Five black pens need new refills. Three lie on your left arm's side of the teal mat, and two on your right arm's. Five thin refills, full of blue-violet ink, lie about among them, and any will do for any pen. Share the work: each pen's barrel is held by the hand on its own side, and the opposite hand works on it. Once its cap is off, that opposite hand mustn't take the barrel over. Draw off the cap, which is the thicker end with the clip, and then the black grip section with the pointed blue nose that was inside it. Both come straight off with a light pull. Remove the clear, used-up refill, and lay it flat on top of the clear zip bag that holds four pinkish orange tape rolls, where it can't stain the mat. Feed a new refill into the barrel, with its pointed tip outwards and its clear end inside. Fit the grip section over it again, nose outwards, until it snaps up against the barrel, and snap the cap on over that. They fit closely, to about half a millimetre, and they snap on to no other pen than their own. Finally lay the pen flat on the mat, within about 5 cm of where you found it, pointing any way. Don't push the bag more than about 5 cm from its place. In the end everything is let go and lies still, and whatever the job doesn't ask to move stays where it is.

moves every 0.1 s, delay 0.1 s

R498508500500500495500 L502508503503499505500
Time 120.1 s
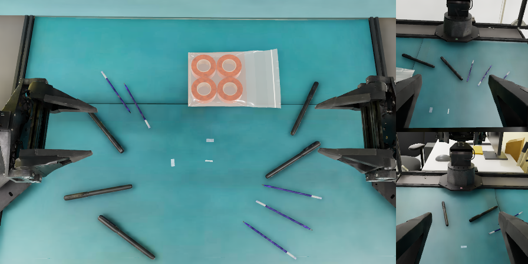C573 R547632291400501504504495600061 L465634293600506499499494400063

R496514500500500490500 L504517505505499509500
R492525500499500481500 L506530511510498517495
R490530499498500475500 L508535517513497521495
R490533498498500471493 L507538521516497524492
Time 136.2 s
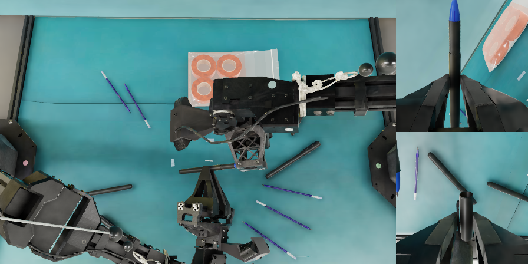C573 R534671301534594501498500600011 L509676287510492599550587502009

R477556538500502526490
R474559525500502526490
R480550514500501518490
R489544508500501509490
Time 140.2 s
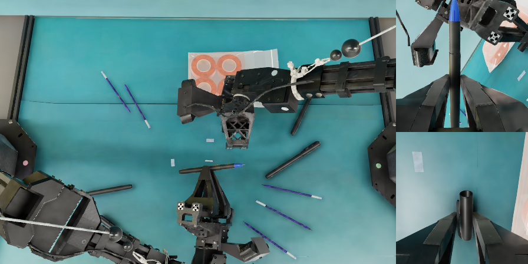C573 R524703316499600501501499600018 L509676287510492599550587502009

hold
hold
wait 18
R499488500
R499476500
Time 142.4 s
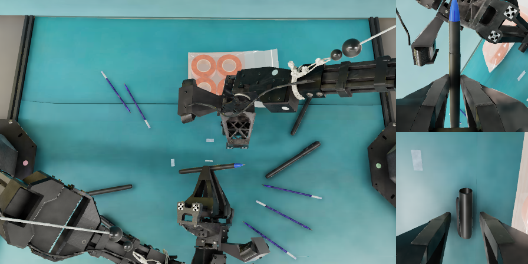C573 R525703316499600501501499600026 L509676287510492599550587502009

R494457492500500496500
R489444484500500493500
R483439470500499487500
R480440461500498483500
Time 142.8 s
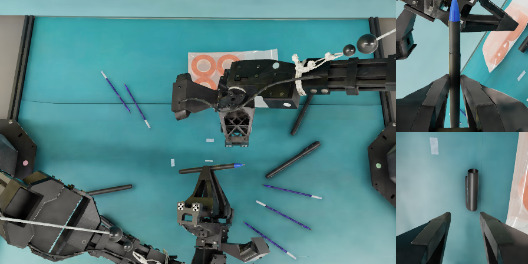C573 R524689313507600501501499600026 L509676287510492599550587502009

R480446454500498480500
R483454451500498478500
R488470449501498482500
R495486448501498486500
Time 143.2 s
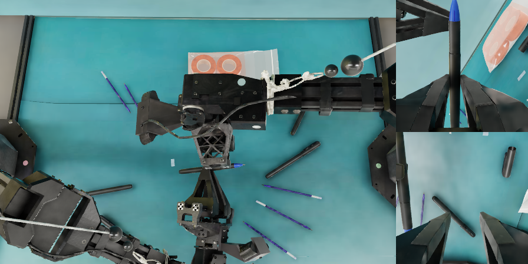C573 R518670297529596501499499600026 L509676287510492599550587502009

R501504463500499492500
R506514478500500496500
R507518493
R507517500
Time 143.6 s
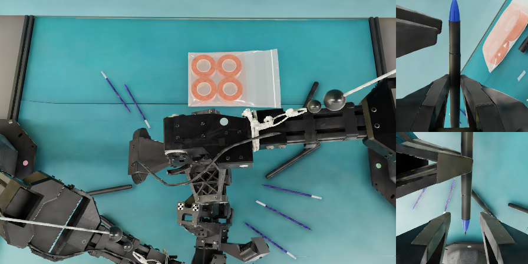C573 R518670285538593502497499600026 L509676287510492599550587502009

R504508500
R502502501
R500498500
R500496500
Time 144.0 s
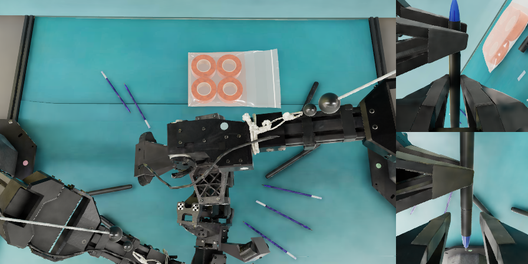C573 R520675285539592502497499600026 L509676287510492599550587502009

R500496500
R499495500
R500497500
R500498500
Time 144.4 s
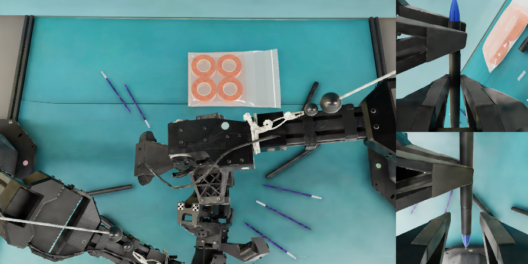C573 R520674285538592502498499600026 L509676287510492599550587502009

R499498501
hold
hold
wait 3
R500500500500500500490
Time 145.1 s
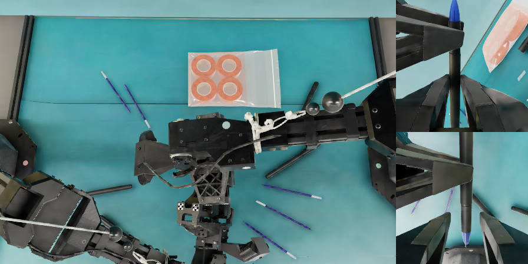C573 R520674285538592502498499600026 L509676287510492599550587502009

R500500500500500500490
R500499500500500500478
R500500500500500500483
R500500499499500500494
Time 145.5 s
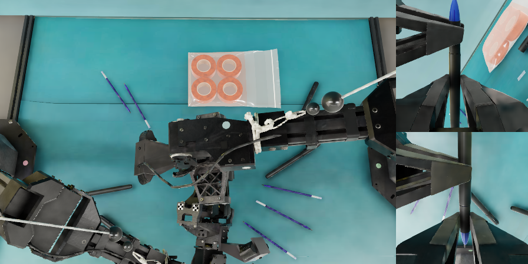C573 R520674285538592502498499600006 L509676287510492599550587502009

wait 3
R504497500
R509495500
R518490501
R523487500
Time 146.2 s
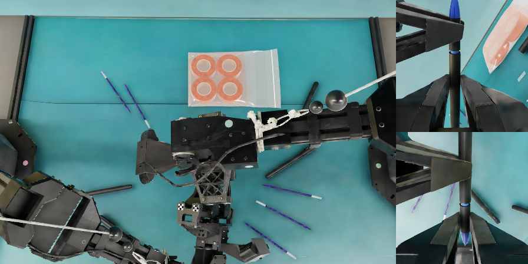C573 R521673285538593501498499600005 L509676287511492599550587502009

R519490501
R516493500
R516494501
R515494501
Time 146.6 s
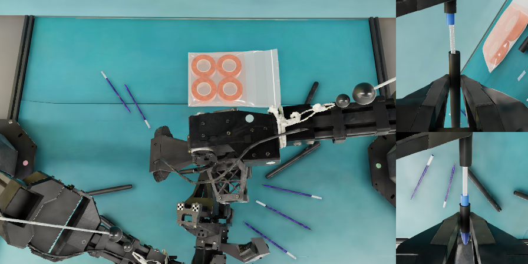C573 R527669285538593501499500600005 L509676287510492599550587502009

R513496501
R511497501
R510499502
R509500501
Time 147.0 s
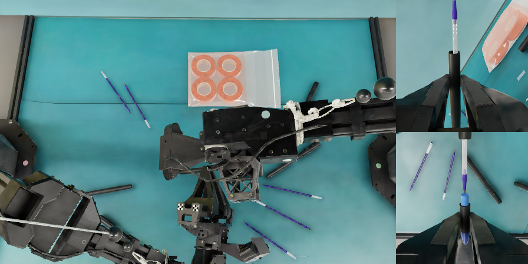C573 R531666285537593501499500600005 L509676287510492599550587501009

R509499501
R509500501
R507502501
R505503501
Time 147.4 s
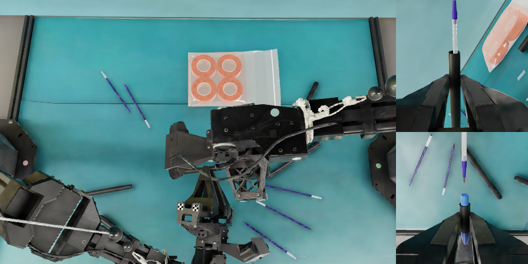C573 R533664285537593501499500600005 L509676287510492599550587501009

R503504501
R502504502
R502504501
R501503501
R501503501
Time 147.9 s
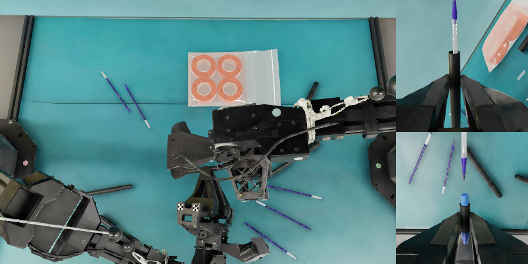C573 R534665285537593501499500600005 L509676287510492599550587501009

R501502500
hold
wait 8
R500506514500500502496
R499510526500500505496
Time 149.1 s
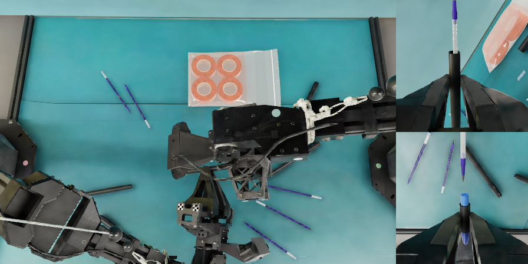C573 R534665285538593501498500600005 L509676287510492599550587501009

R497521545501502511496 L496500500500500505492
R495527556501503516496 L492501501499500510492
R487538548501503524496 L486500500498500518492
R481548534500503529496 L481496499498500522492
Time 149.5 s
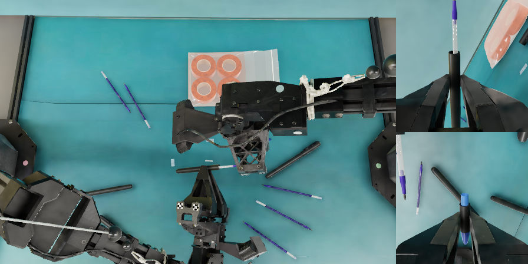C573 R533675299526596501498500600005 L507678288510493599541591503009

R478551520500502530496 L479494497497500523492
R478549514500502529496 L479495494497501523492
R484539509500502520496 L483496494497501519492
R490531506500502511496 L486496495498501515492
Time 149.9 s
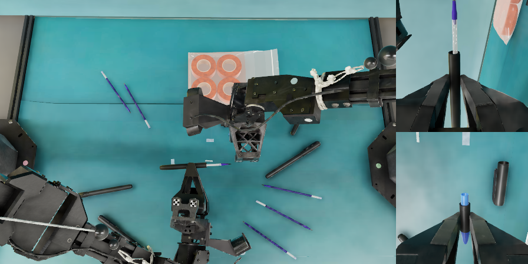C573 R526694307494600500499500600005 L501678289510497599513599502009

R496526502500501504496 L490496496498501510492
R499522501 L492496497499501507492
R500513501 L495496496499501503492
R501506501 L497495496
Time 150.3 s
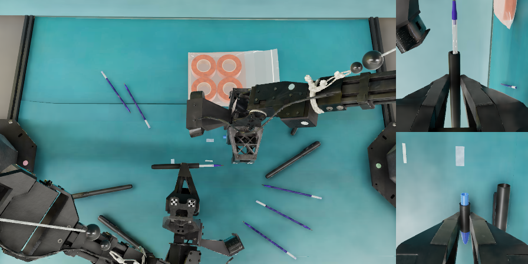C573 R525702308488599501500499600005 L498677289511499599499600502009

R501502501 L499496495
R501502501 L499496496
R501502501500501500516 L499496496
R501502501500501500516 L499496496
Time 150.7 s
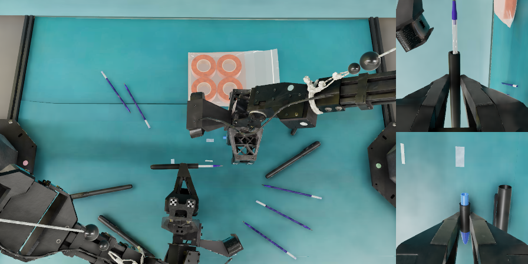C573 R525703308488599501500499600006 L497677288511499599499600501009

R500501501500501500512 L500498498
hold
hold
hold
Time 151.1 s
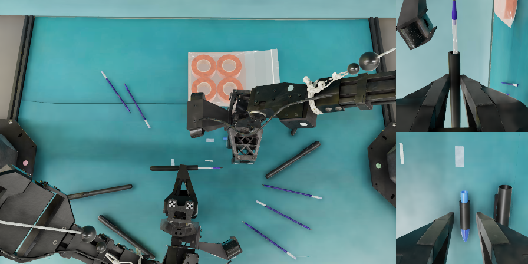C573 R525703308488599501501499600020 L497676287512499599499600501009

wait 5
R500488501
R500477501
R493456500
R484438498
R471435490501498502500
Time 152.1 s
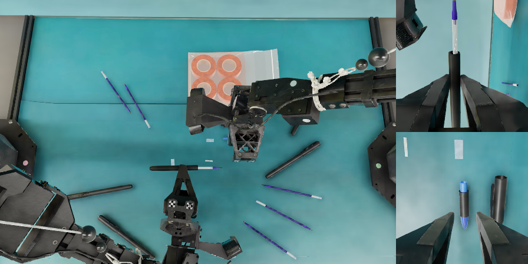C573 R525696308490600500501500600020 L497676287512499599499600501009

R461438482501497501500
R461448464500495501500
R465458451500495500500
R479476446500496500500
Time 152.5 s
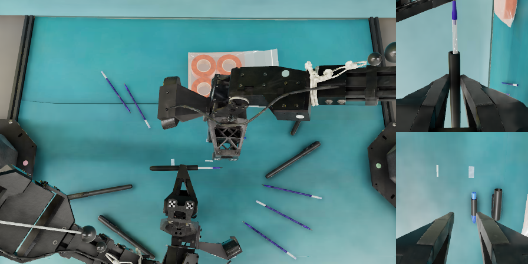C573 R513678302490599501501499600020 L497676287512499599499600501009

R490488446500496500500
R497503462
R498511477
R499515490
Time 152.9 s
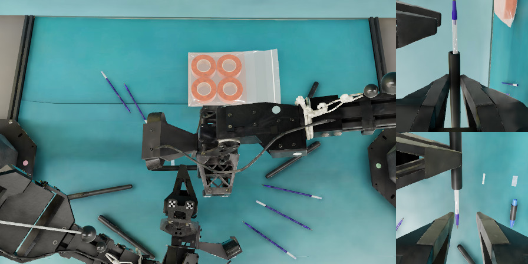C573 R510675287490600500498500600020 L497676287512499599499600501009

R500515496
R500508497
R500503496
R501500497
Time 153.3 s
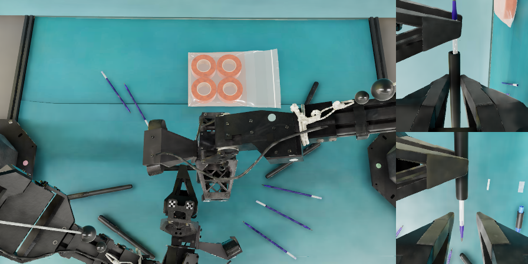C573 R509679286490599500498500600020 L497676287512499599499600501009

R501500497
R500500497
R500499497
R500499497
R500499497
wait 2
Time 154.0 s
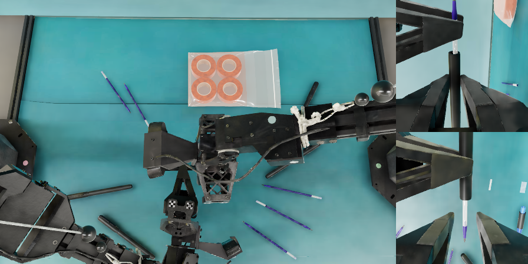C573 R509680286490600500497499600020 L497677287512499599499600501009

hold
R499499500500500500492
R499499499500500500492
R498500499500500500483
R498499500500500501487
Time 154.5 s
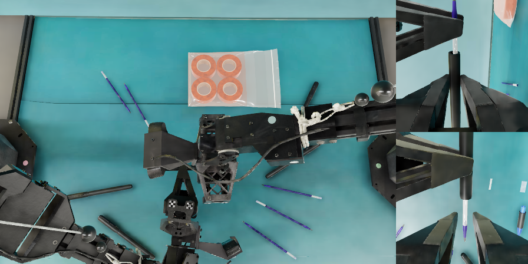C573 R510680286490600500497499600008 L497677287512499599499600501009

hold
hold
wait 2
R511500500
R523500501
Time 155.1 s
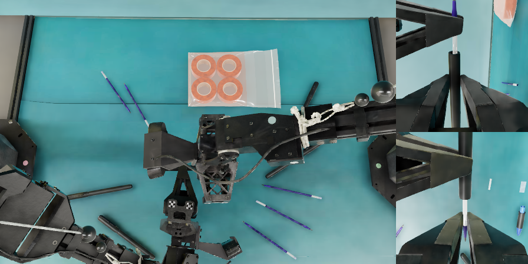C573 R510680286490599501497499600001 L497677287512500599499600501009

R536499501
R542498501
R543496502
R543496502
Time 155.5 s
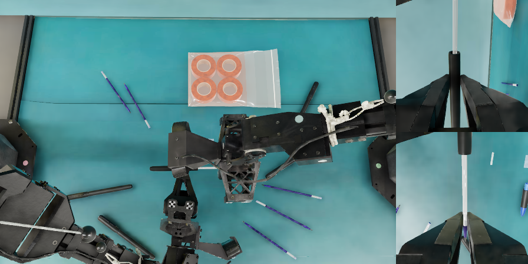C573 R521680286490599500497499600001 L497677287512500599499600501009

R541497505
R540498508
R521501531
R502502553
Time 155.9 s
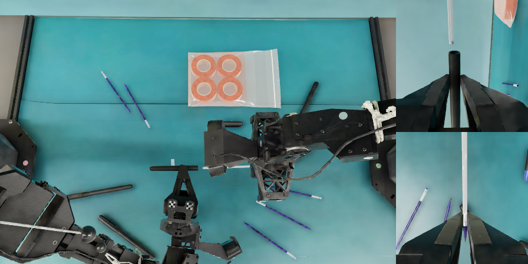C573 R533679287489599500495500600001 L497676287512499599499600501009

R493507573501503499500
R490512578500504499500
R490515577500503499500
R490517578500503499500
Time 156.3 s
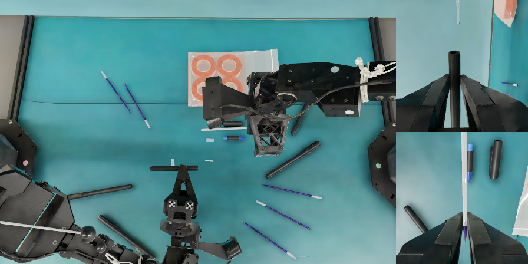C573 R532681309489599501496499600001 L497676287512499599499600501009

R491517577
R492516578499503500500
R492516575499503500500
R493515574499503500500
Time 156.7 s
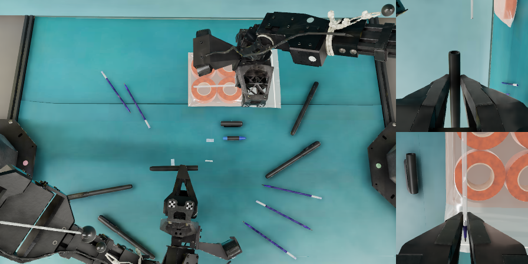C573 R528687335490599501497499600001 L497676287512499599499600501009

R496520554
R498523535
R499522517
R499518507
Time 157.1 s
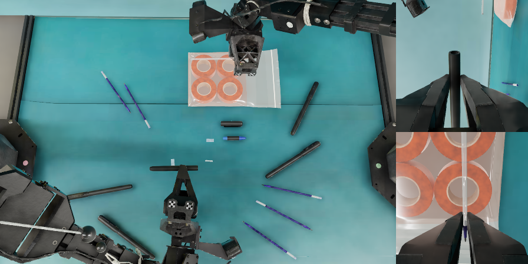C573 R527694352490599500499500600001 L497676287512499599499600501009

R501510504
R502505504
R503503502
R504502502
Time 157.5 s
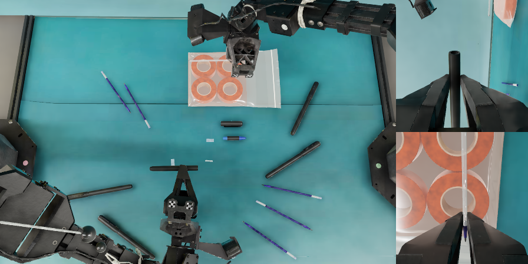C573 R526697353489599500498499600001 L497676287512499599499600501009

R503500502500501499514
R503501502500501499511
R503501502500501499507
R503501502
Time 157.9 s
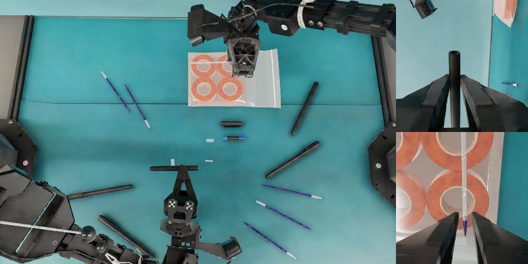C573 R526697353490599501498499600011 L497676287512499599499600501009

R502501501
R502501501
hold
hold
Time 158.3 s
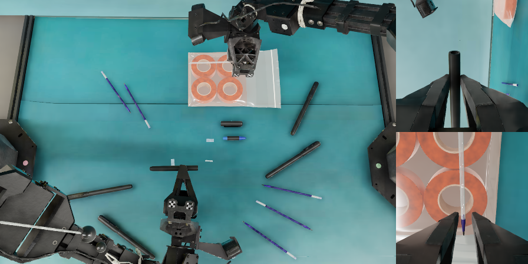C573 R527698354490600501499499600011 L497676287512499599499600501009

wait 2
R502489497500499500505
R503478494500498500505
R508479481501481501500
R511481469503464502500
R514489459503454502500
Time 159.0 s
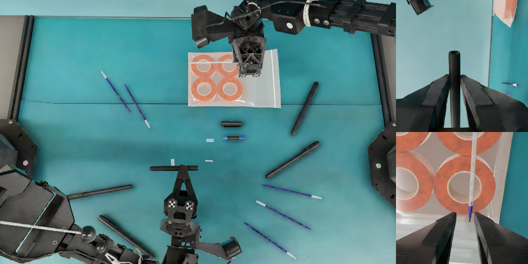C573 R530695351492600499486500599015 L497676287512499599499600501009

R514492451503451502500
R515494449503451502500
R516496450503451502500
R517497450502451501500
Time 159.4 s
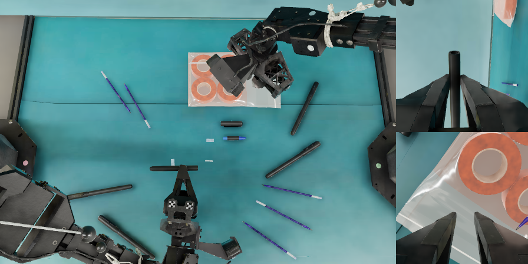C573 R536694336493600496433498574015 L497676287512499599499600501009

R517498450502451501500
R518498450502451501500
R519499450503451501500
R520500450503451501500
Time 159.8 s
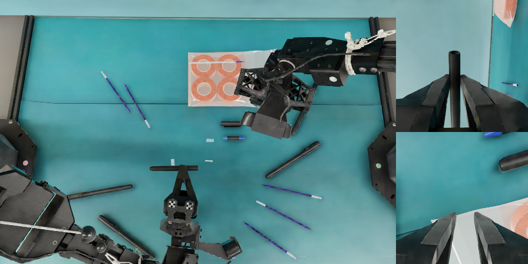C573 R542694321495600495402497522015 L497676287512499599499600501009

R520501451503451500500
R521502451502451500500
R521502451502450499500
R522502451503450499500
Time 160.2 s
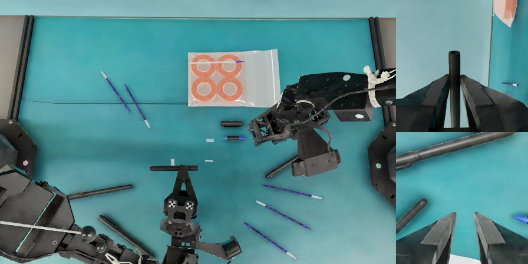C573 R548694305498600496408496462015 L497676287512499599499600501009

R522503451503450499500
R523504451502450499500
R523504453502451499500
R519505462502460499500
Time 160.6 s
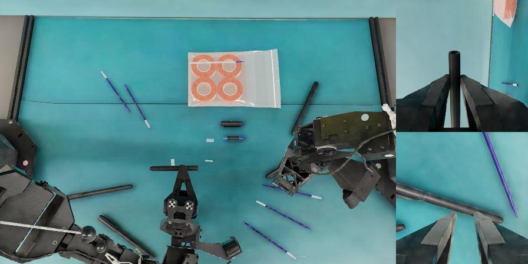C573 R554694288500600498446498416015 L497676287512499599499600501009

R515507471502468499500
R510512484502482499500
R506515492501492499500
R505513496501497498500
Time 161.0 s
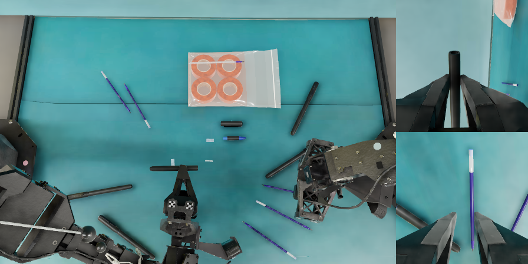C573 R557696279500600500475500403015 L497676287512499599499600501009

R505509498500498498500
R506506498500497498500
R505504498500498498500
R505504499501498498500
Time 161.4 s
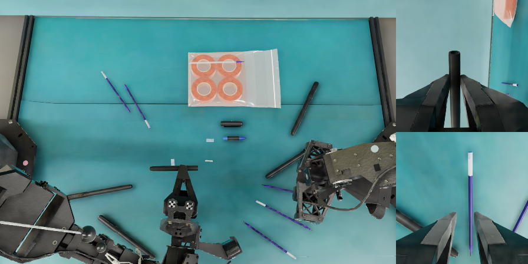C573 R557698279499600500476499403015 L497676287512499599499600501009

R505504499
R504503498
R503503499
R502501499
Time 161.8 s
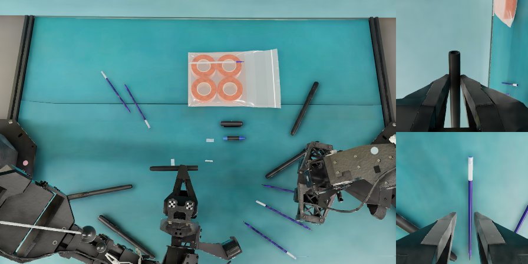C573 R558699279500600500477500403015 L497676287512499599499600501009

hold
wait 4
R499504498500501500500
R498507497
R497508496
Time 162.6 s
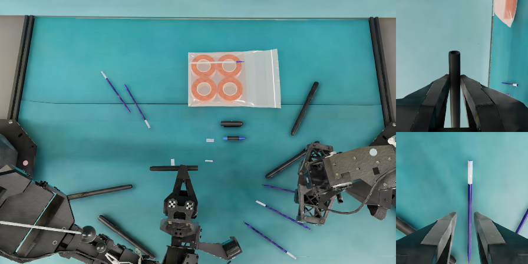C573 R558700278501600500478501402015 L497676287512499599499600501009

R497505498
R497505499
R498506500
R498507500
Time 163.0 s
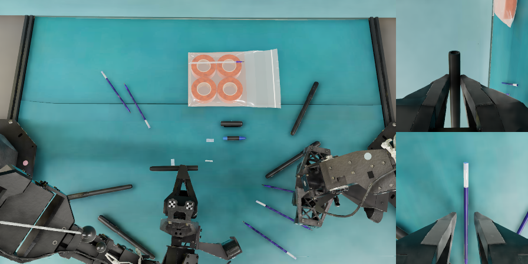C573 R558702277501600501478501402015 L497676287512499599499600501009

R499506499
R499503500
hold
hold
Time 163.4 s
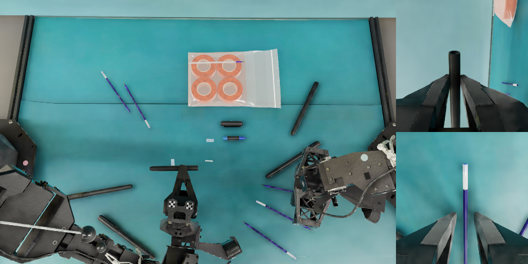C573 R557703277501600501478501402015 L497676287512499599499600501009

hold
R500501500499501500484
R499501500500501500484
R500501501500501500494
hold
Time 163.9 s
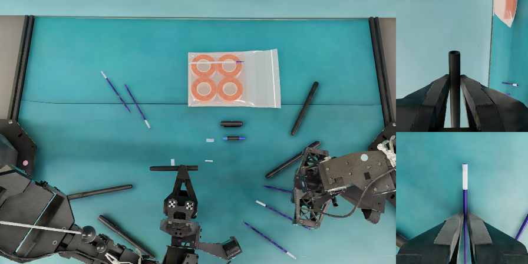C573 R557703277501600500477500403002 L497676287512499599499600501009

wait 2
R500488501
R499474501
R496466503500513500499
R490463504500526502499
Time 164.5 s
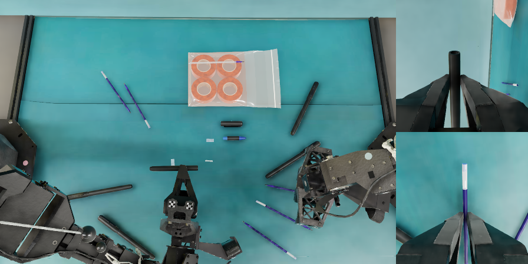C573 R559700277503600501475501403002 L497676287512499599499600501009

R488470504500538503499
R487475505501545503499
R487479505501548503499
R486479506500548503499
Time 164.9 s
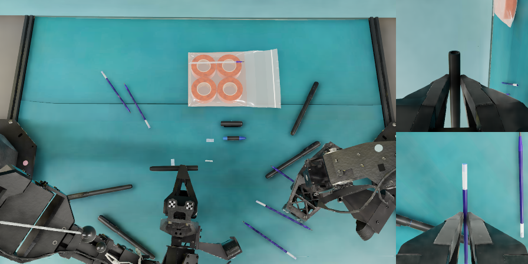C573 R557692279504600501434503425002 L497676287512499599499600501009

R486479507500548503499
R486479507500549503499
R486479507501549503499
R486478506501549503499
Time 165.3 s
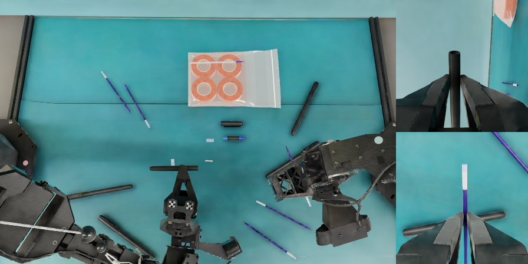C573 R555687281504600501403504477001 L497676287512499599499600501009

R485478506500548503500
R485478506500548504500
R484480506500549504500
R484481505501549504500
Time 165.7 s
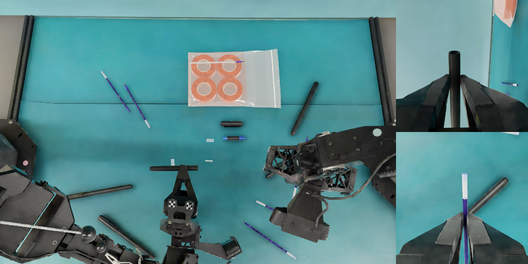C573 R553682282505600502408504538000 L497676287512499599499600501009

R483482505501549504500
R483484504501548503500
R470487504500546503500
R457489503500543503500
